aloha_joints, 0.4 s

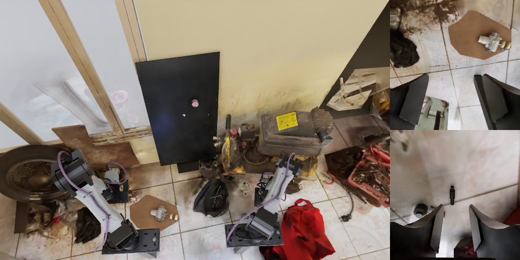R joints -35 186 72 36 -4 -24, 213 -384 69, 22 -7 -97, -19 -98 3, 42. L joints 36 122 26 26 14 33, 216 354 323, 41 -2 -91, -1 -100 1, 87. Camera -148 -25 1443, 54 -1 -84, -5 -100 -2
[0.621, 2.136, 0.458, 0.447, 0.253, 0.582, 1.00, -0.618, 3.242, 1.263, 0.630, -0.066, -0.420, 0.48]

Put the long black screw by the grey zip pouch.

[0.621, 2.136, 0.458, 0.447, 0.253, 0.582, 1.00, -0.635, 3.256, 1.242, 0.592, -0.073, -0.419, 0.47]
